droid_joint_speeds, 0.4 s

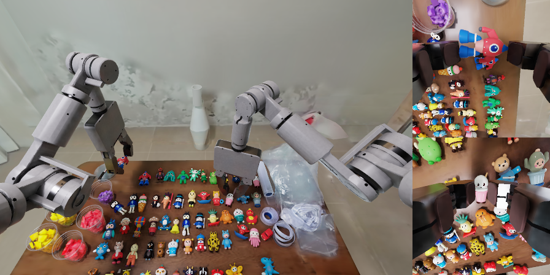R joints -30 93 45 -60 38 107 61, 513 -101 54, 0 0 -100, -37 -93 -1, 32. L joints -143 -95 112 -71 -16 121 -110, 615 364 131, 0 0 -100, 99 -14 0, 66. Torso joints 314. Base. Camera 60 1 801, 73 0 -68, 0 -100 -1

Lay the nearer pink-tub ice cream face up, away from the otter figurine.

[-0.01, 0.00, 0.00, 0.01, -0.01, -0.02, -0.01, 0.66, 0.00, 0.00, 0.00, 0.00, 0.00, 0.00, 0.00, 0.41, 0.000, 0.000, 0.000, 0.000]
